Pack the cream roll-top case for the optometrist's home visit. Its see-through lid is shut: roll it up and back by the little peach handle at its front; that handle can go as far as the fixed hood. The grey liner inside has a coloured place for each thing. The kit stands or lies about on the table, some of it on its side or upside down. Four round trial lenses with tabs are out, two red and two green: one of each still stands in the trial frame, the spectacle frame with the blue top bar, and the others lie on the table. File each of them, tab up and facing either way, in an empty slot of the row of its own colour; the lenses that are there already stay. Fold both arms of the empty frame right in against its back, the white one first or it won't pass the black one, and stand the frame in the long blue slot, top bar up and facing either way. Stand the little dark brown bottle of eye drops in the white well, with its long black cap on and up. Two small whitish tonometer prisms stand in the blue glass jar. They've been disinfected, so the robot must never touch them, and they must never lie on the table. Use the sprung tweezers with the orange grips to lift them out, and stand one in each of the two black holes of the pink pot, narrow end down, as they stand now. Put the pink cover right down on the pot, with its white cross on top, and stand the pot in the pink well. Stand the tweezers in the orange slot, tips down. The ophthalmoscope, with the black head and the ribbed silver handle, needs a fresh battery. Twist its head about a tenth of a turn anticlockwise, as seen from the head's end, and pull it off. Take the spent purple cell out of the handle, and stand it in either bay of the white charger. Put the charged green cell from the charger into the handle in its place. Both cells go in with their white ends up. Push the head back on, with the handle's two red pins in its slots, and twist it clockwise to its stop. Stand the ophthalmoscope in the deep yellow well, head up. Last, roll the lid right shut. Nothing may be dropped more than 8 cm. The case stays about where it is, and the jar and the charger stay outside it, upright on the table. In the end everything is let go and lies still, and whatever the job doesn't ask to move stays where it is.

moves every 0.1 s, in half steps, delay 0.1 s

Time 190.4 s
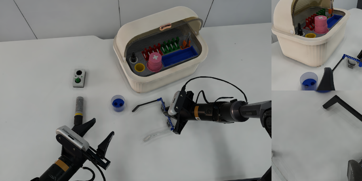C564 R526710330434571525536501593012 L476666300555526579582500443060

R503446494 L602536490491548521492
R501444490 L619546485491558523492
R504444472501504504500 L621560471487562522492
R508444459503508507500 L615570462483562522492
R483448437503508510500 L593568457483556520492
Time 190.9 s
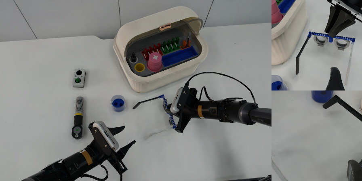C564 R527700328434571527538500593012 L496678297573544553557506418046

R456452425502506512500 L575566458483550518492
R435470434496504512500 L554554463486538514492
R428486449493504509500 L539544469488530510492
R443496462489504505500 L525522481493518505492
R456496468491504505500 L515506494498508500492
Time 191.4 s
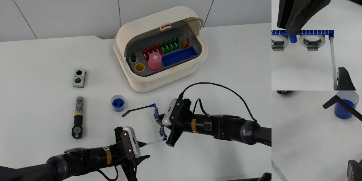C564 R517693315431567528540503592012 L508692288578558524529501404031

R474496482495504503500 L508496501500502498492
R487496494 L508492503500502498492
R496498501 L506492503500500498492
L505494505500500498492
R496498501 L504496503502500498493
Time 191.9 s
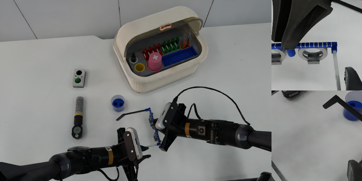C564 R513693312431567527542506590012 L509693288578559521526500404016

R496498501 L503496505500500498494
R496498499 L502496502500500498495
R496496499 L502498502500500498495
R496496499 L500500500500500500495
hold
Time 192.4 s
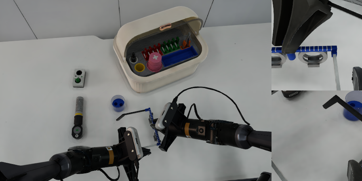C564 R513693312431567527542506590012 L510692288579558521526500404001

hold
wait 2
L495520503500500500506
L493538507498500498500
L492534517
L488524527
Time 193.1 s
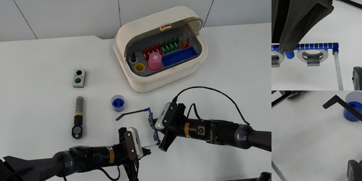C564 R513693312431567527542506591012 L510695289579557520525500403000

L487510535
L488504541
L496500544
L502500543
L511500538
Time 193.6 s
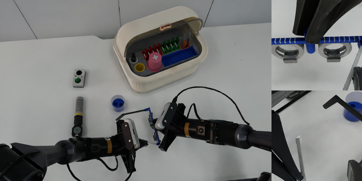C564 R513693312431567527542506591012 L508697297579557521526499403000

L518502531
L521504525
L521504521
L524506518
L524508514
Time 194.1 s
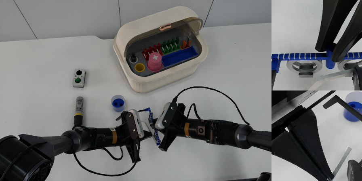C564 R513693312431567527542506591012 L512697304581555521526499404000

L515508506
L506508503
L488496500
L474486498
L460472512
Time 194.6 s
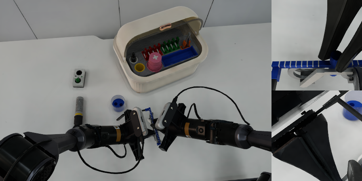C564 R513693312431567528542506591012 L514697305580556521526498403000

L450462527
R504504503 L446462541
R504504503 L451460550502500500500
R504504503 L457468563
R504504503 L465478564504500499500
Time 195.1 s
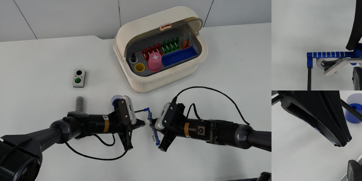C564 R512693312430566527541506591012 L504691313580557521526499404000

R504502503 L475490549
R504502501 L480500540
R504504501 L483502536500500500500
R504502501 L485500536
L486500530
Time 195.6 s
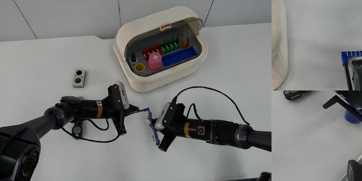C564 R512693312430566527541506591012 L499689323580556523526501404000

L489500523500500498500
L490500517
L492500515
L492500517
L492500517
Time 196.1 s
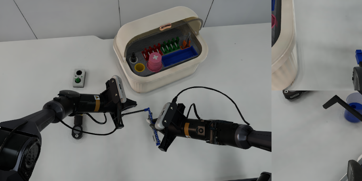C564 R513693312431567527542506591012 L498689328580555523527502404000

L492500517
L492500511
L495500505
hold
hold
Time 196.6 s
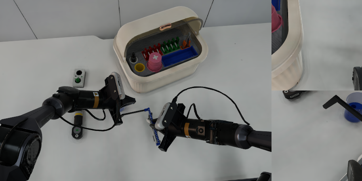C564 R513693312431567527542506591012 L497689331581555523526502404000

hold
L499520496
L499538492496500501500
L500548488
L500552484493500503500
L504538474
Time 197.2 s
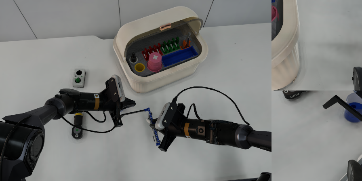C564 R513693312431567527542506591012 L497694330580555521526500403000

L507524467
L512512457
L515506454
L520502458
L525500463
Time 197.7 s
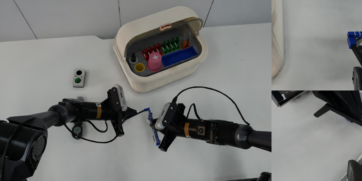C564 R513693312431567527542506591012 L499698322580556520525497403000

L530502472
L532502476
L531502484
L530504490
L529504494
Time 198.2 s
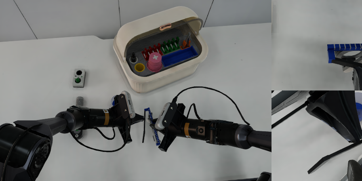C564 R513693312431567527542506591012 L505698317580556520525498403000

L529504496
L520504501
L510504501
R494496499 L488492498
R494496499 L471482494
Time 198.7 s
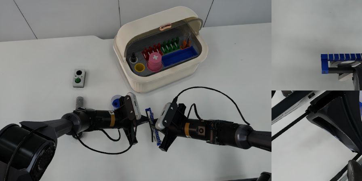C564 R513694312432568528542506590012 L509698317580556520526498403000

R494496499 L457474490
R496498499 L448470484
L454472481
L462476481
L478486485
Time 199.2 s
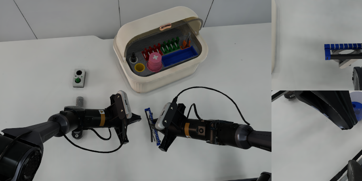C564 R513693312431567527542506591012 L501693316580557521526499404000

L490494486
L495498489
L497498492
L497498492
L497498492
